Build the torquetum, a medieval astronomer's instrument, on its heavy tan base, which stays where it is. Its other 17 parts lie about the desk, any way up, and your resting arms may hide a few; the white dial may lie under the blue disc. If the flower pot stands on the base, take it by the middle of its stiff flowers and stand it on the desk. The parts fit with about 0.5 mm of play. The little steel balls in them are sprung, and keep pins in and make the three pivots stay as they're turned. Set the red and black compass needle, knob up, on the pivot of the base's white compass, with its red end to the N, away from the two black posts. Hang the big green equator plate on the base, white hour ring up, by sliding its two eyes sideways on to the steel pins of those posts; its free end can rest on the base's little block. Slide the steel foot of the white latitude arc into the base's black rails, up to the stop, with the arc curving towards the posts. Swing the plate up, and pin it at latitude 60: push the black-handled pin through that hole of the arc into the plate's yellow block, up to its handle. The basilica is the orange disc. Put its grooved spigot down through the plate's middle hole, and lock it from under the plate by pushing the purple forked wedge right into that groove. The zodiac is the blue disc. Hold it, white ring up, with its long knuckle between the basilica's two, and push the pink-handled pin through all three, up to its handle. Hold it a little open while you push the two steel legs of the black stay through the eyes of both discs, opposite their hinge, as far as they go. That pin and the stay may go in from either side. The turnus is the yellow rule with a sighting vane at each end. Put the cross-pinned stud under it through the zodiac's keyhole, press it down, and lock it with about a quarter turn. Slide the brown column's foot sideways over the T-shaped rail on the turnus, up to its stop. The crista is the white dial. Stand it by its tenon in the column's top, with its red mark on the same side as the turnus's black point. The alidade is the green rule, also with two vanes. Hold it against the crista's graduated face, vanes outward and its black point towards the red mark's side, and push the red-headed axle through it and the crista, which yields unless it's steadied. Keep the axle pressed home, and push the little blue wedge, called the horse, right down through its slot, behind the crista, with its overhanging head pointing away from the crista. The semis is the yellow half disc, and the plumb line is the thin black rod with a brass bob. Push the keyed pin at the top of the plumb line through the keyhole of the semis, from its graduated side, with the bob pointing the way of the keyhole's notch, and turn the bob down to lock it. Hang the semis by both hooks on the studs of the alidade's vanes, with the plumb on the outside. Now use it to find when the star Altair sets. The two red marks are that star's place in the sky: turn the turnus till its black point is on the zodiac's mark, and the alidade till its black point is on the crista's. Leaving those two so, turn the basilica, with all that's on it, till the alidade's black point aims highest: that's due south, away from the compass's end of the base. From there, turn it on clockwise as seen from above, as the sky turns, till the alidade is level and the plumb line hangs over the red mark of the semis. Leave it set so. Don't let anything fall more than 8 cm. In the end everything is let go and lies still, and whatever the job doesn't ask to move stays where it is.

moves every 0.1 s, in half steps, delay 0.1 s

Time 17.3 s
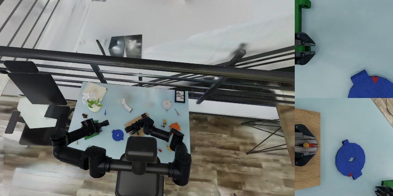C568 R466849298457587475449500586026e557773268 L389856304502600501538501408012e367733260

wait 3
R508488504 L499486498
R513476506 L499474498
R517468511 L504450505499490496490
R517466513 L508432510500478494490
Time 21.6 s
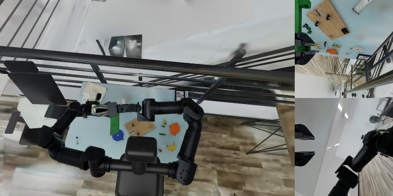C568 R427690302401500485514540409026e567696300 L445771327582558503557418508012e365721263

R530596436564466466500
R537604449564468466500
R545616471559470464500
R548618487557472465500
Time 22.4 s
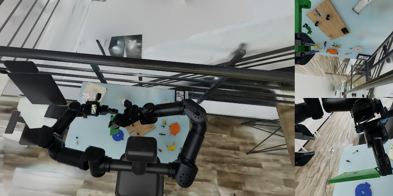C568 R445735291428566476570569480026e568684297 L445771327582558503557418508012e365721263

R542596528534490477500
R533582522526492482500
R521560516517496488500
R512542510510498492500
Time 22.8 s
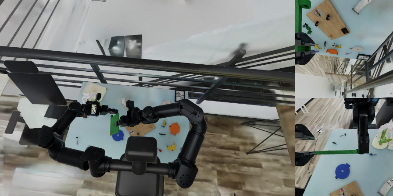C568 R453753297441580488580560500026e567683297 L445771327582558503557418508012e365721263

R505520502505498496500
R500506500
R498500501
hold
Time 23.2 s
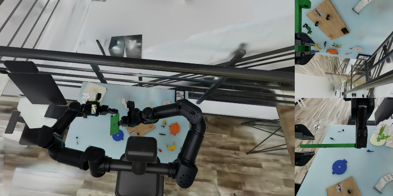C568 R454757297443582490582557502026e565683297 L445771327582558503557418508012e365721263

hold
R489514500
R480528499502498499500
R475538496
R473540495
R477534495
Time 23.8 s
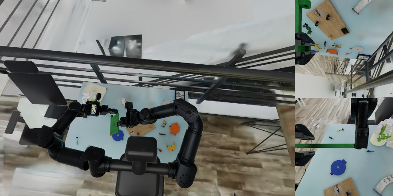C568 R451762298444582491582557504026e562685298 L445771327582558503557418508012e365721263

R483526493
R490514497500500500474e484498502
R495506498500500500474e491494499
R499500503500500500484
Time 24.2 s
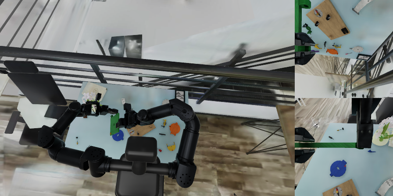C568 R448766297444582490582557503013e558686300 L445771327582558503557418508012e365721263

R499500503500500500490
R499500503500500500490
R498500501500500500490
hold
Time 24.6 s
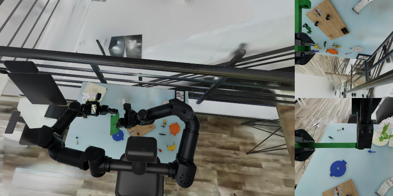C568 R448766297444582490582557504010e558686300 L445771327582557503557418508012e365721263

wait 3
L500500500500500500514
L502500499500500500510
L502500499500500500508
hold
hold
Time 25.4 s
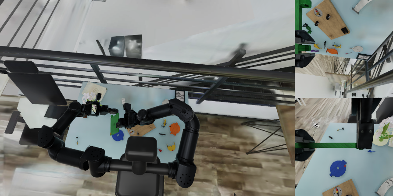C568 R448766297444582490582557504010e558686300 L445771327582557503557418508021e365721263

hold
R512504498495508498490
R522510496490516495490
R544516493476524492490
R557520492467532491490
R565518498459536493490 L487494498
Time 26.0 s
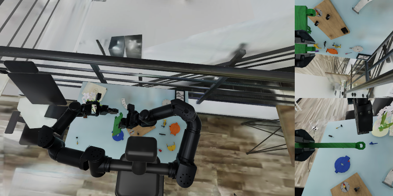C568 R453768296446583488584553485010e562688299 L445771327582557503557418508021e365721263

R568516495453534498490 L476486498
R568512501448534504490e589558483 L467478501
R566508502446532509490 L467476503
R559504504447532517490 L473492497499504504500
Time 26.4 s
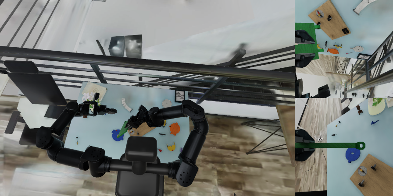C568 R465771295443579476578542454010e575694297 L442769327582557503557418508021e365720262

R557504510447530519490 L483506489498506507500
R557504511448530521490 L510546469498514513500
R553504513449530525490 L530584449497524522500
R552504513450528526490 L545602429496532525500
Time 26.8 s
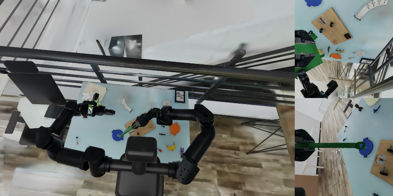C568 R476770296428559463561528426010e591706291 L438771324578562499562422506021e365719262

R549506512448528527490 L543602425498534524500
R547508513451528528490 L539600420501536525500
R545510514451528530490 L539598418502538525500
R543510514451530530490 L535592415506542523500
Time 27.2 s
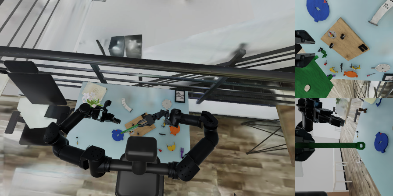C568 R486769300410525464539506408010e601720281 L447794309560578481577437487021e369727267

R541512513453532530490 L533590414509544524500
R538516512455532529490 L530574423511542519500
R538518510454532527490 L526562431512540515500
R536522511454534527490 L517542452510530509500
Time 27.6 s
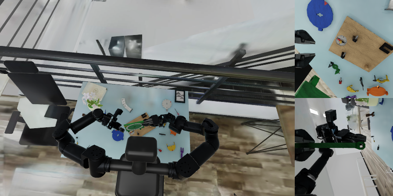C568 R493771304402496482518481403010e606730272 L452811294540588474578453459021e373735271

R533524509454536527490e513550448 L514528461506520506500
R529532509453536523490e509550448 L504514482503510503500
R527534510455538523490 L502506489
R524540508456540520490
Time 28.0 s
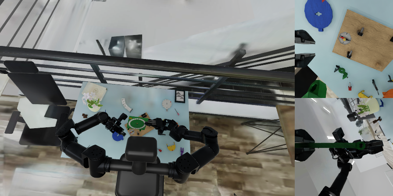C568 R500775308403478513499453412010e608739263 L454815288533590473574457448021e375739272

R522548507455540518490
R517560505457540516490
R512568504456542514490
R504586499455542512490
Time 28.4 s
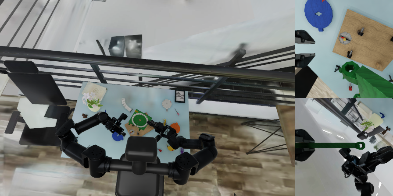C568 R505786312416477549481427434010e607748256 L454815288533590473574457448021e375739272

R499600496457542509490
R491618493461538510490
R484624491465536510490
R479612488473528508490
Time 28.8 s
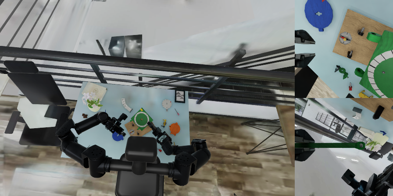C568 R507808314436491576471411465010e598761251 L454816288533590473574457448021e375739272

R478596487479522507490
R487568492489516506490e449544465
R487548494493510505490e462532471
R494536496497504503490
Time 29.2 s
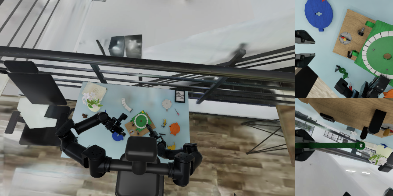C568 R504826313448500585470406482010e586772246 L454816288533590473574457448021e375739272

R497528497
R499524498
R499522498 Le500490506
R497512499 Le500490506
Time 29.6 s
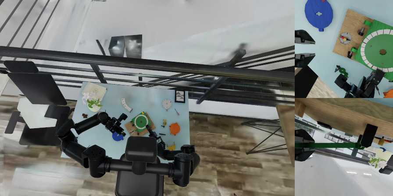C568 R504833312449500586471406483010e582775244 L454816288533590472574457448021e375739272

L498498505
R496496501 L499498504
R496494501
R498494501
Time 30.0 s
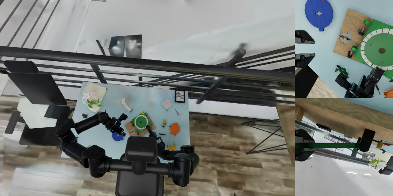C568 R504834312449500586471406483010e581775243 L454816288533590473574457448021e375738273

R498494501
R498496501
R498496501
R498496501
R498494501
R498494501
R498496501
R498496501
R498496501
R499496498
R499496498503502501490
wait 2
R501498497
R503498497
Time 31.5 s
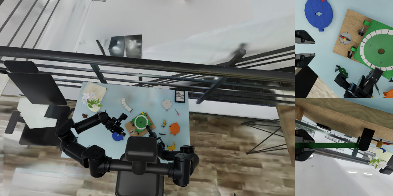C568 R504834311450499586471406483010e581776243 L454816288533590473574457448021e375738273

R502498495
R504498494
R504498494
R504498492
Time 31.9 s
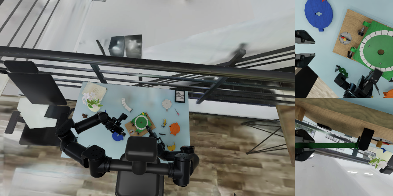C568 R504834310450499587471406483010e581776242 L454816288533590473574457448021e375738273

R504498492
R504498492
R504498492
R504498492
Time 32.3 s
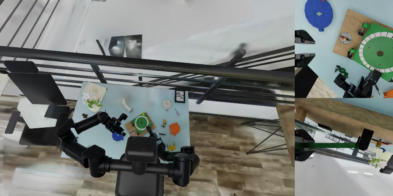C568 R505834309450499587471406483010e582775241 L454816288533590473574457448021e375738273

R502500495
hold
hold
hold
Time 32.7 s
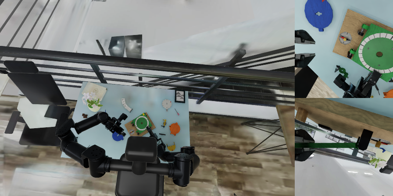C568 R506834309450499586471406482010e582775241 L454816288533590473574457448021e375738273

R502498495
R505500490
R506500487
R509498488
R508498487
R508500487
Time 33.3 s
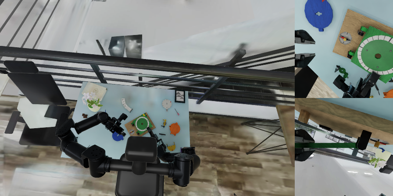C568 R507834307450499586471406482010e583775240 L454816288533590473574457448021e375738273

R504500492
R503498497
R501498497
hold
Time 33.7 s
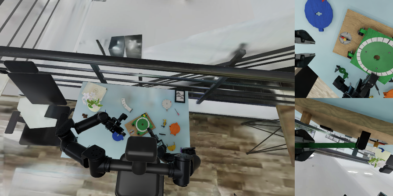C568 R507834306450499586471406482010e584775239 L454816288533590473574457448021e375738273

hold
R500498500500500500514 L495512515504500501500
R500498500500500500512 L490524531509500501500
R502504499495500504510 L494548560516502498500
R503508501492500507500 L500566578522506496500
R501506504490500508500 L509574590527514497514
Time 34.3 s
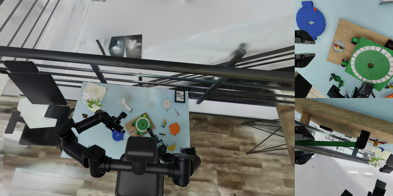C568 R507834306450500586473405484021e584775239 L452823297532593481573463442021e377740274

R501506504490502508500 L517574596530522496514
R501508504487502507500 L526568601533534497516
R501508504487502507500 L525564599535544498509
R503508503489502506500 L531552597534558501512
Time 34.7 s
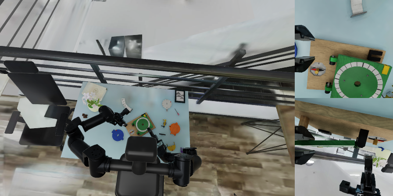C568 R508836306450504587478403492021e585774239 L455838319533595498559478422037e384745280

R502510506489502504500 L526546591532568508509
R501510504486502503500 L523532583529574515512
R501508504489502504500 L513524572525576521508
R502508506489500504500 L503516567520574527509e555488548
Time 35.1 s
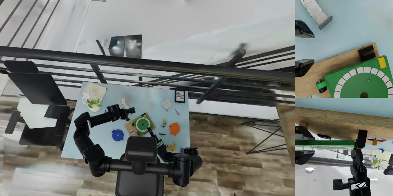C568 R508838306451510587481402501021e587773239 L460846337528596504514501401050e395745290

R502510506489500504500 L493512564518572534505e556486544
R502508506489502504500 L490504561514568540500
R501508504490502501500 L484498563514566544500
R501506504490500501500 L482490564513554542500
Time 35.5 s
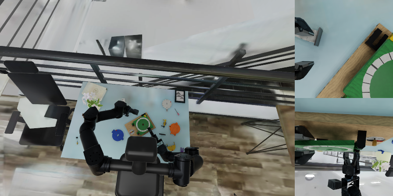C568 R508840306452516586483402509021e588772240 L458848350506600507461509408056e406742299

R501506504491500503500 L483490555510544539500
R501506504491500503500 L493492541508530527500
R501506504492502503500 L497494529505520520500
R501506504494500502500 L498498513502510512500
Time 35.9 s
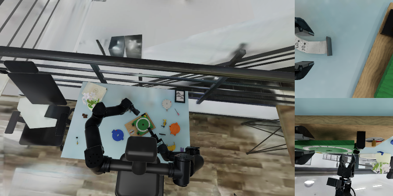C568 R508842307451521585485402515021e589771240 L456846359487598514436502423056e416738304

R501506504494500502500 L502500506
R501506504494500502500 L500500500
R501506504494500502500
R501506504494500500500
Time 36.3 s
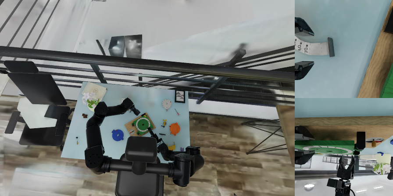C568 R508843307451523584487403519021e590771241 L456846361484597515434501425056e418738305

R501506504494500500500
R501502502
hold
hold
